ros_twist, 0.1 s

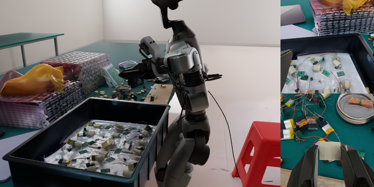R 166 -303 93, 80 10 -59, 10 -99 -3, 21. L 156 284 267, 90 -35 -25, -35 -94 2, 82. Camera 17 1053 457, 13 -94 -32, -99 -14 0

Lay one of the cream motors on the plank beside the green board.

right_twist: {linear: {x: -0.109, y: -0.048, z: -0.021}, angular: {x: -0.02, y: 0.32, z: -0.10}}
right_gripper: {position: 0.000}
left_twist: {linear: {x: 0.000, y: 0.000, z: 0.000}, angular: {x: 0.00, y: 0.00, z: 0.00}}
left_gripper: {position: 0.082}
